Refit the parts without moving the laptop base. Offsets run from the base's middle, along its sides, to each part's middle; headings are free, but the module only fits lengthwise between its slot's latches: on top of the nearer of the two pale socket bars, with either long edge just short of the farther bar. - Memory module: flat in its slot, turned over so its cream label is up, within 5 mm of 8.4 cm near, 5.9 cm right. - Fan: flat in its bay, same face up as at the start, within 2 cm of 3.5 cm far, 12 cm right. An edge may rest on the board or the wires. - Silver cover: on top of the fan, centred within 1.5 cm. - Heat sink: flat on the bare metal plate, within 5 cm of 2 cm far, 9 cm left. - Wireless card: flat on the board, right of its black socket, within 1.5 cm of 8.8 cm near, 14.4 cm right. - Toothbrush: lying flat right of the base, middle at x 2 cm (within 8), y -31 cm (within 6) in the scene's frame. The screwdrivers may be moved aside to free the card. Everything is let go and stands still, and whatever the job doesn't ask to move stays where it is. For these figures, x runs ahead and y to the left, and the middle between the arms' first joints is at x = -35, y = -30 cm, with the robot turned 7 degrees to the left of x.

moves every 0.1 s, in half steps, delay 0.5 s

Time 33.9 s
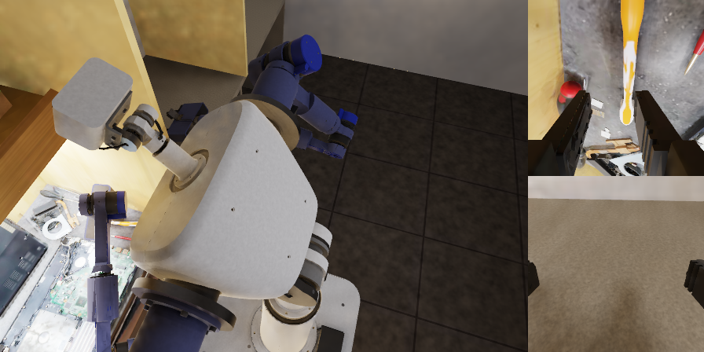C557 R411749473412537530531498595083e561731434 L382752379478591534495534406023e421723278

L496498501504494499500e501502497
L490498503505486496500e503500501
L485498507509480495500e505502503
L482498510513476494500e506502500
L480498511514470491500e507502502
L476498510515464489500e508502504
L471496509517462488500e509504503
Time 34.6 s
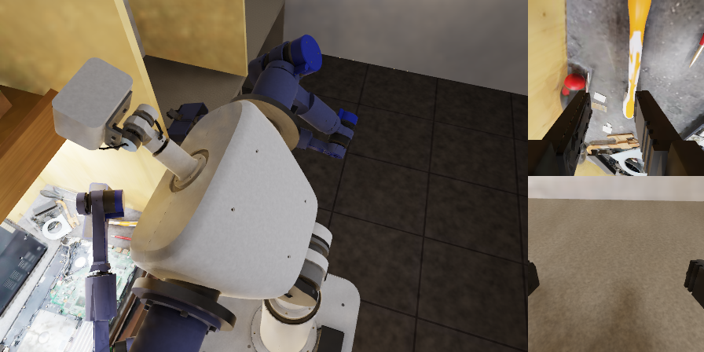C557 R411749473412537530531498595083e561731434 L381752380478591535498535406023e420723279

L468498510521460487500e511504503
L466498511523456486500e511504503
L465498509522452484500e512504505
L463500508524452482500e512504505
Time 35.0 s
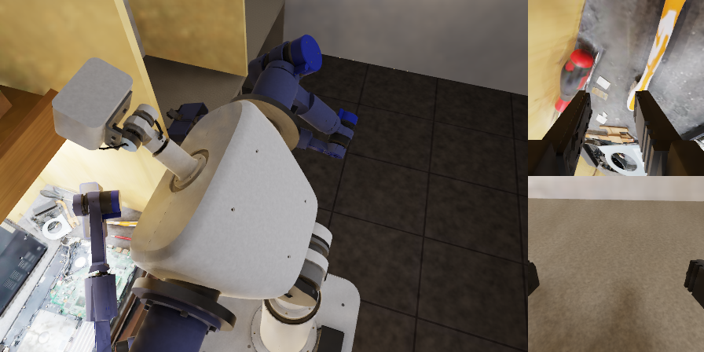C557 R411749473412537530531498595083e561731434 L376751382475589539524545414023e422723279

L462500506526452481500e514504504
L461502504526450481500e514504504
L463502503527450481500e514504504
L463504503527450481500e516504503
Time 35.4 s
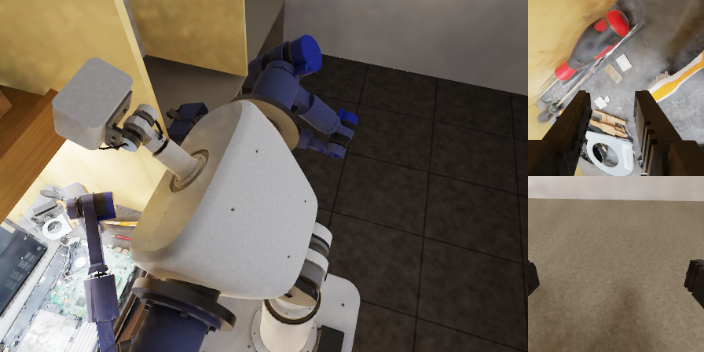C557 R411749473412537530531498595083e561731434 L370751384470585543552552432023e424724280

L463506501527452481500e514504504
L466506498527454481500e513504502
L466506498527454481500e514504504
L468508498527456481500e514504504
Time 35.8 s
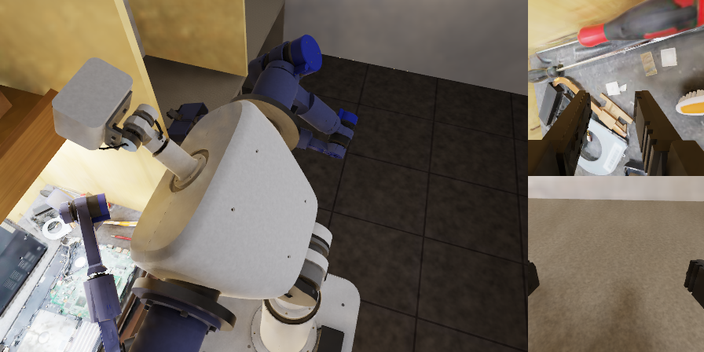C557 R411749473412537530531498595083e561731434 L360751386464580548582552474023e427725281

L472508496526460481500e514504504
L473508496524462484500e514502504
L475508495522466484500e513502502
L479508494522470484500e511502503
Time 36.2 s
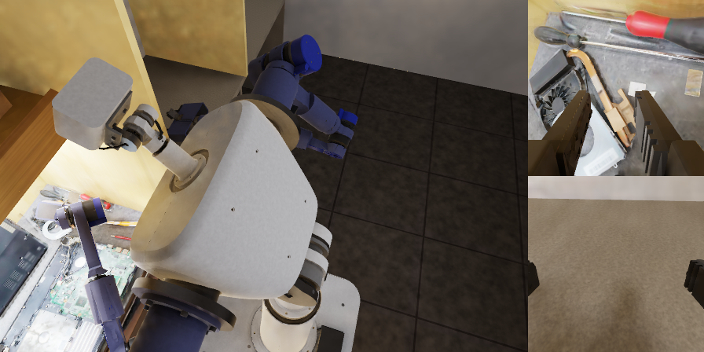C557 R411749473412537530531498595083e561731434 L352752386458576550591539517023e430726281

L482508495521472487500e511502501
L484508495517476488500e509502501
L486506496513480489500e507500502
L491504497510484493500e505500503
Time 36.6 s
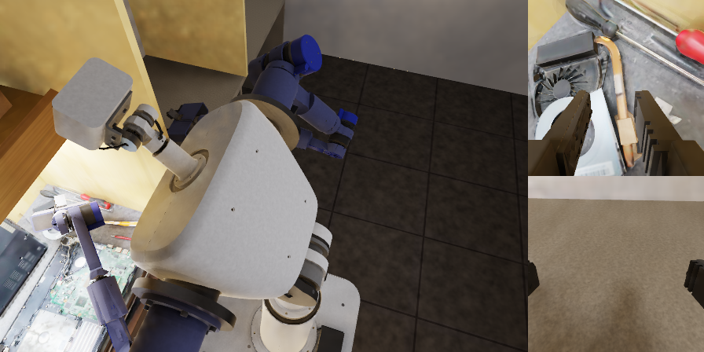C557 R411749473412537530531498595083e561731434 L347754385453573550586523546023e432726282

L493504498509488495500e504502501
L495504497505494496500e504502499
Le502500499
hold
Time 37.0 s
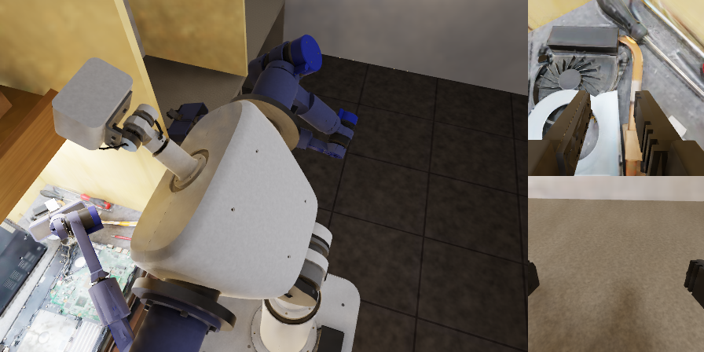C557 R411749473412537530531498595083e561731434 L343755384450570551576506565023e434726283

hold
hold
hold
L502510499500502500500e506502498
